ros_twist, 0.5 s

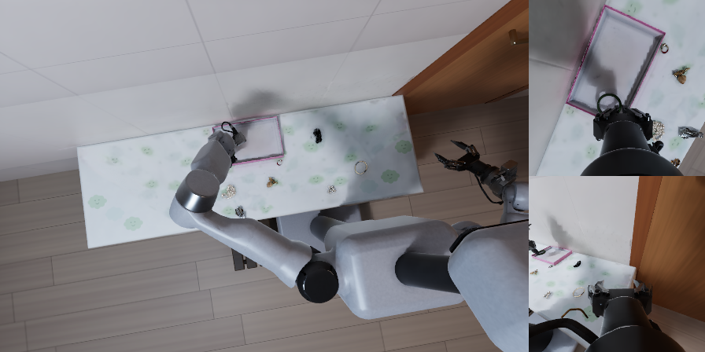R 288 -438 231, 71 33 -62, 40 -92 -3, 88. L 420 418 40, 0 0 -100, -91 -42 0, 9. Camera 212 297 1284, 8 -2 -100, -17 -99 0

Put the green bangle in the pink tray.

right_twist: {linear: {x: 0.000, y: 0.000, z: 0.000}, angular: {x: 0.00, y: 0.00, z: 0.00}}
right_gripper: {position: 0.088}
left_twist: {linear: {x: -0.001, y: -0.001, z: -0.019}, angular: {x: 0.00, y: 0.00, z: 0.00}}
left_gripper: {position: 0.004}
